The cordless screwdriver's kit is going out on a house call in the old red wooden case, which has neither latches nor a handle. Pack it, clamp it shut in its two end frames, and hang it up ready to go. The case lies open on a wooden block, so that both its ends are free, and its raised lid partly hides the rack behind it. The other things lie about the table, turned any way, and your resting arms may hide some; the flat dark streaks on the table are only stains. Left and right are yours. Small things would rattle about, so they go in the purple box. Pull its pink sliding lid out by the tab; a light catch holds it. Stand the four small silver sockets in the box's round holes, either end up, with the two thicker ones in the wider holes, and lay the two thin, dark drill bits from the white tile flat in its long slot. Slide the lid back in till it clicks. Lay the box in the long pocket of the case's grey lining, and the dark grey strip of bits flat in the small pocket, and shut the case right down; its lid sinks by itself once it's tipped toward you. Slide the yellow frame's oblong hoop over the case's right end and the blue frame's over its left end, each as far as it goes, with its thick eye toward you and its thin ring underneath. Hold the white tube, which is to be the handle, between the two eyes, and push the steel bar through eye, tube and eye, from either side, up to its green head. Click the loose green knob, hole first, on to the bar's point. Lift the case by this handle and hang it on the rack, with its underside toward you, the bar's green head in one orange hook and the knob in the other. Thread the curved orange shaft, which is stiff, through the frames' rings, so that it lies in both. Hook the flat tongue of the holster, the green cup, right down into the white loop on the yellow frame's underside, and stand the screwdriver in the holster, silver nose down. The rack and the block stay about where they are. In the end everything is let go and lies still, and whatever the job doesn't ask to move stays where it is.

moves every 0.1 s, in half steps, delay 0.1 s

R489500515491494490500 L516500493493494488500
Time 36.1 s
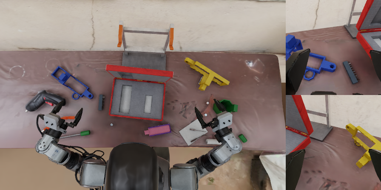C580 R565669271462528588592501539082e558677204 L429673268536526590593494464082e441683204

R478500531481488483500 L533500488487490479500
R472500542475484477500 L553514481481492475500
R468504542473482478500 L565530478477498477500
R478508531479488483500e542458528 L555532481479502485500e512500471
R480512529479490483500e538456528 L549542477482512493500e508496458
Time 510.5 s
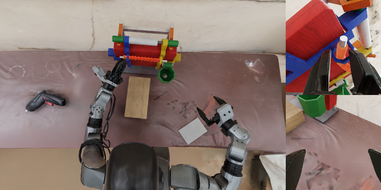C580 R568674273455548575584495554081e574656195 L482660313548476584542423453023e447681231

L466504462496504496500
L456502460498508504500
L446502461499510512500
L444508469497514526500
L447512475496518532500
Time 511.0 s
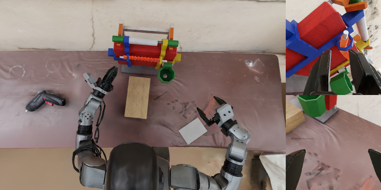C580 R568674273455548575584495554081e574656195 L473663305554481582545424453023e439679224

L447516481494520536500
L445522485492520537500
L445520485494518536500
L443518487496518538500
L445524487494520538500
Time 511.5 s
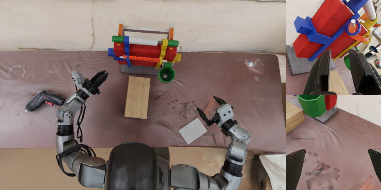C580 R568674273455548575584495554081e574656195 L462666301569502572557437447023e426668224

L447524487492520539500
L447526487492518541500
L445528487494518540500
L445526487496518540500
L445530487494518540500
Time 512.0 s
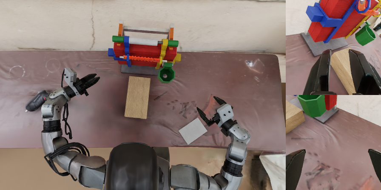C580 R568674273455548575584495554081e574656195 L453671298577526558563454437023e421657227

L445526487496518542500
L443524487496518542500
L443528485496518544515
L445526487496518544515
L443526485496518544523
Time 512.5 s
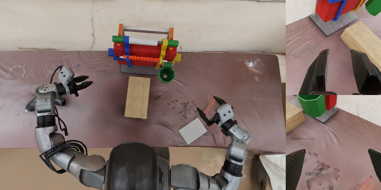C580 R568674273455548575584495554081e574656195 L444675295574550544562473427032e421650231

L443524485498518542516
L441524483498518542524
L443522483498518542517
L443522483498518544524
L443522483498520544516
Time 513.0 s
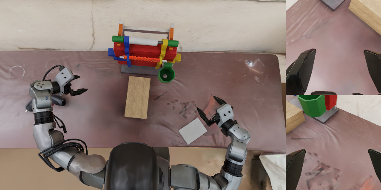C580 R568674273455548575584495554081e574656195 L435681292562572532555490417069e422647234

L443520483498520544509
L443518483498520542500
L443520481498520542500
L443520481500520542500
L443518481500520542500
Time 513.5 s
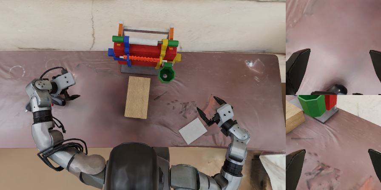C580 R568674273455548575584495554081e574656195 L425686288541589521539504408081e422645234

L443518481498522542500
L443520481498522540500
L443522479496522540500
L441520479498520540500
L441522479496522542500
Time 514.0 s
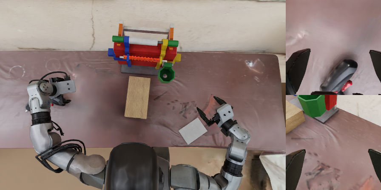C580 R568674273455548575584495554081e574656195 L415691284516598514519511402081e421644233

L443520481496524542500
L441520483496524540500
L439520481496524540500
L439522481496524540500
L439520481496524540500
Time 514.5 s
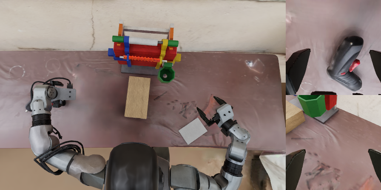C580 R568674273455548575584495554081e574656195 L404697280490599511496510401081e420644231

L443520483496524538500
L455510489497514526500
L459508490497512524500
L461508490499510522500
L461508488499512522500
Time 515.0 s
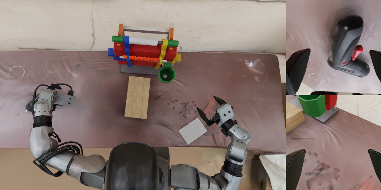C580 R568674273455548575584495554081e574656195 L397701278471595512477505403081e419645229

L465504490499510518500
L467502492501506516500
L471502492499504514500
L471502492499504514500
L470500494501504514500
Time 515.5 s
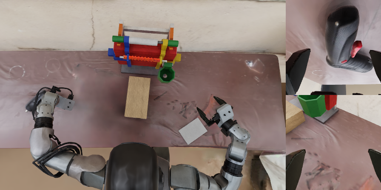C580 R568674273455548575584495554081e574656195 L393703277462591514468501405081e419645228

L472502494501504514500
L475500491501502512500
L480496493500498508500
L484494495
L482492495502496504500
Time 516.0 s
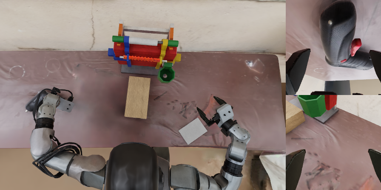C580 R568674273455548575584495554081e574656195 L391705277458589515464499407081e419645228

L484492497
L484492497
L484492495500494504500
L484492495
L484494495
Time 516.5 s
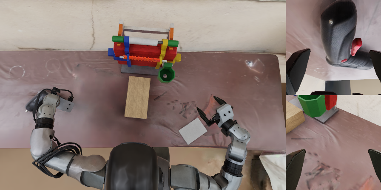C580 R568674273455548575584495554081e574656195 L391705277458589516463499407081e419645228

L484492495
L484492497
L486492497
L486492497
L486492497
L486492497
L484492497
L486494497
L488494497
L490494499
L490494499
